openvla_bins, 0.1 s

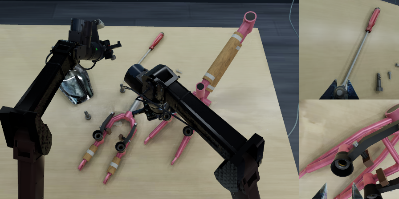R 46 38 793, 17 28 95, 95 -29 -9, 29. L -143 -172 911, 37 -16 91, 91 -15 -39, 12. Camera 849, 0 -50 -86

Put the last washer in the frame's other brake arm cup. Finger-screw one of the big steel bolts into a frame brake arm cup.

131 124 119 126 108 148 80 132 142 111 106 140 110 0
